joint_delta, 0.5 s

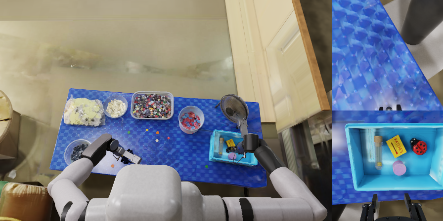R joints -8 72 -26 -98 111 50 -39, 264 -407 185, 0 1 -100, -18 -98 -1, 52. L joints -21 33 64 -58 28 -15 -51, 258 175 18, -18 -31 -93, -86 50 0, 26. Camera 58 -22 1419, 34 -2 -94, -2 -100 1

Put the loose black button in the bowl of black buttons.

R500500500500500500500499 L498491502516504492507499
